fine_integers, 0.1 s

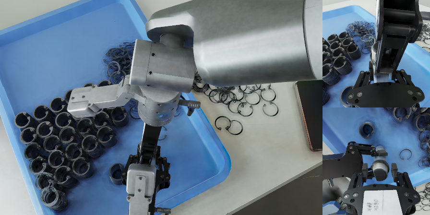R 391 8 114, 0 13 -99, 92 -38 -5, 45. L 390 7 67, 91 -35 -24, -36 -93 0, 28. Camera 134 57 801, 42 -12 -90, -28 -96 0
39110,792,11415,-25174,-16812,-1074,4476,38973,742,6699,22781,-4196,17755,2822

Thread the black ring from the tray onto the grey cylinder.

39000,709,12190,-25166,-16802,-1051,4529,38953,728,6699,22790,-4190,17758,0
